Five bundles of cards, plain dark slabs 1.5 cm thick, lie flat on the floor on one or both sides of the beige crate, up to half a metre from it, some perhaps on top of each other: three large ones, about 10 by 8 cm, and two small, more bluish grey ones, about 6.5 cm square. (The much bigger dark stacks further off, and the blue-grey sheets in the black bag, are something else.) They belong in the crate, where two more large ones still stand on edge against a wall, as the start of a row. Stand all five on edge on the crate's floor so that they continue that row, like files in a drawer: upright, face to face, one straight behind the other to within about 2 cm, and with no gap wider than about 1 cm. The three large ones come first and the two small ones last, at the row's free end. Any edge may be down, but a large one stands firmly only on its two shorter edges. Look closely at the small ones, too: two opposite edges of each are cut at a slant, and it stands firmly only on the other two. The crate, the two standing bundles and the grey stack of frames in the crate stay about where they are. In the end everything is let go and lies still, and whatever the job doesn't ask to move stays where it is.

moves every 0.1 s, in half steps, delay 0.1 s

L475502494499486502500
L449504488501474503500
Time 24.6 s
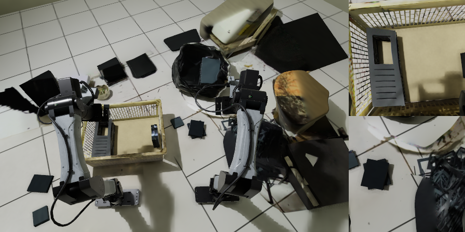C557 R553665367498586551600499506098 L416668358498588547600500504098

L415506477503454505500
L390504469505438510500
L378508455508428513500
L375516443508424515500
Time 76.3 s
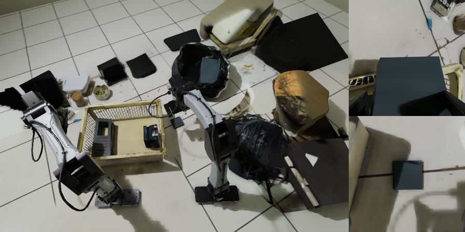C557 R499705390486595529590499544097 L377683355477591535497463593067

L666514572501510439490
L670522561494508439490
L670540540483506440490
L668552526477504440490
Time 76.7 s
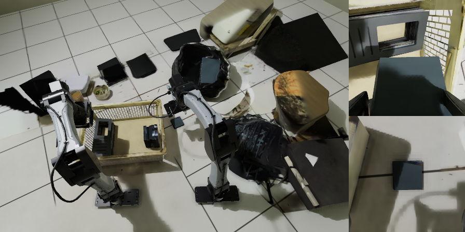C557 R499705390486595529590499544097 L406688367511595530495470595067

L659578503472500445490
L655602482464498449490
L641616467462496454490
L631618458464496461490
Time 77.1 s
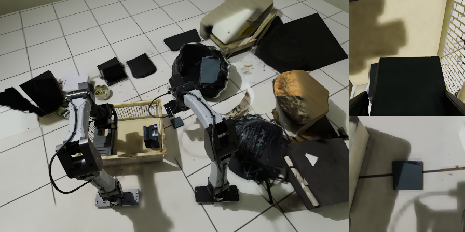C557 R499705390486595529590499544097 L429703367534593515494487599067

L610596464473494466490
L594574475481490469490
L560540483486490477490
L539518483489492482490
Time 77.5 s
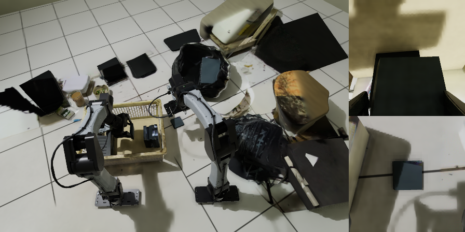C557 R499705390486595529590499544097 L442717365545589507491496600067

L523506486492496487490
L518504489495498490490
L516504488494498492490
L516506488494498492490
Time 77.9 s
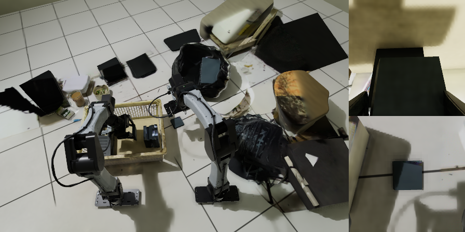C557 R499705390486595529590499544097 L443717364547588507489498599067

L514504490496500494490
L511502493
L505500497
hold
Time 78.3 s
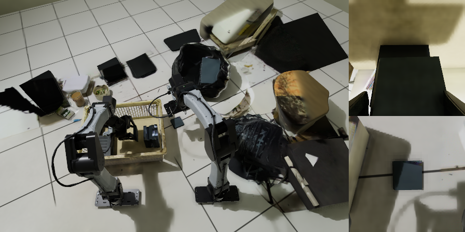C557 R499705390486595529590499544097 L445718363549587505489500599067

hold
hold
R524526504496502499500 L507512492498500499490
R547552505492506498500 L515524486496502499490
R540604492485502493495 L524538485
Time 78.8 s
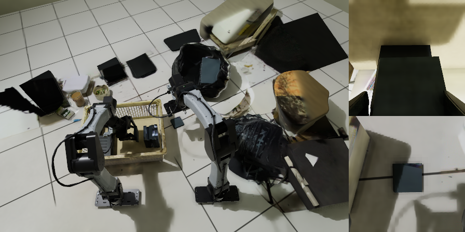C557 R500706392486594531590499544097 L446720362549587504489502599067

R531642481480498491495 L529544488
R503656472483494493493 L523542495499498497490
R488656467485494495495 L514534502499494497490
R491624474490498497500 L508528507501494498490
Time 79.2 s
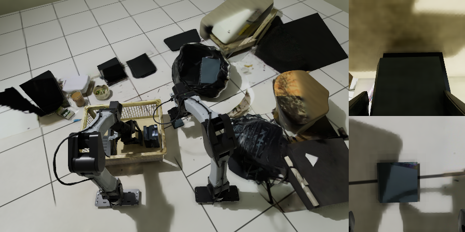C557 R502724392488595529589498545090 L450726361550586505490500600067

R493598483496500501500 L507524504
R501570490 L508520501
R506558487496504501500 L510516501
R506542487496504501500 L511518504
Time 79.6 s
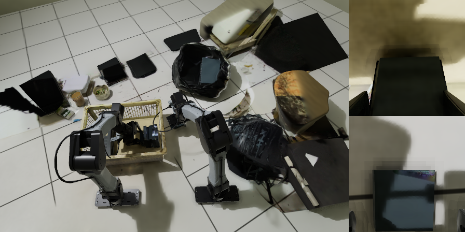C557 R499738393486594531589498546089 L452730362550586506488500599067

R507530485496504501500 L508520507500498500490
R507524485494504500500 L505516504
R508522482492504498500 L501512498
R508522482492504498500 L497514495
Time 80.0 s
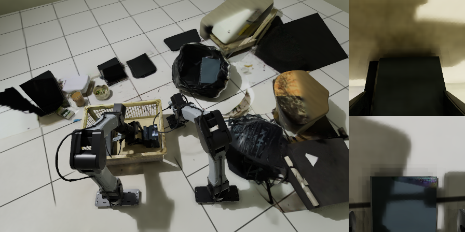C557 R499739394485593533589498546089 L453731364551585508488498599066

R508522482492504498500 L497512495
R510522482492504498500 L497512495
R510522482492504498500 L497512495
R509520484492504498500 L497512495
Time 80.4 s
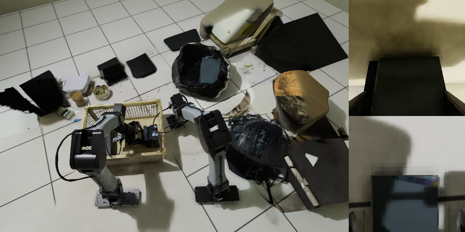C557 R499740393485594531589499546089 L453731364552585508487498599066

R506514489 L497512495
R504506493 L497512495
R504504495 L497512495
R501502496 L497512495
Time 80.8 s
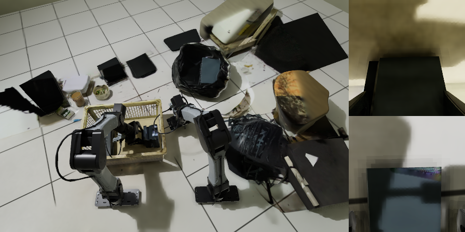C557 R499742392486594530590499544089 L453731364552585508487498599066

L497512495
L497512495
L497512495
L497512495
R499498502500498500460 L499506497499500502532
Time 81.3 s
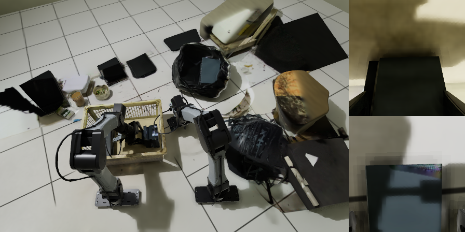C557 R500742392487595529590499544089 L453731364552585508487498599066

R499498502500498500460 L497500501502500501532
R499498502502500501477 L497498501500500500521
R499498504502500501483 L498492506
R498482508504500501483 L491454522508498501500
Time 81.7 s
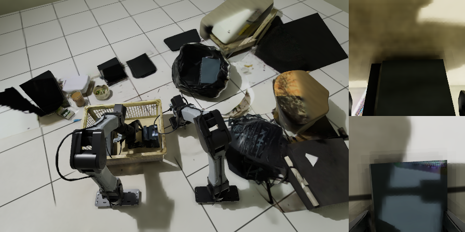C557 R500742391486595529590499544061 L453732363552585507488499599097

R494468511505498504483 L483416539514498502500
R493410517513498504490 L475362551522498503500
R488352524521496507490 L467322559528498505500
R496314499534490507490 L494314551531516502500
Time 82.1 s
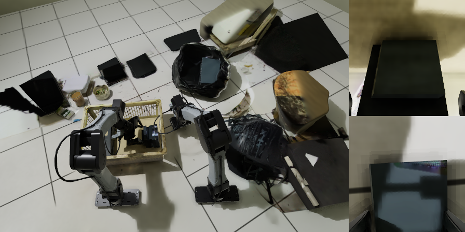C557 R501738389488596525590499544061 L452718365552585506487501599097

R502294475547484505490 L529326547532534500500
R521306442555478499490 L574362538532554498500
R538336422557476491490 L609396533533568494500
R556366411560476483490 L630418527535576490500
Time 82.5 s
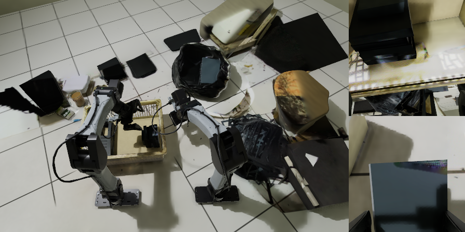C557 R502708381482586547585490552061 L462695371553584505509489599097

R565376408565478481490 L638420523540578486500
R576392407569482480490 L643420512543578482500
R581402410572486479490 L645420498545578479500
R579428431564492478490 L645424479543578476500
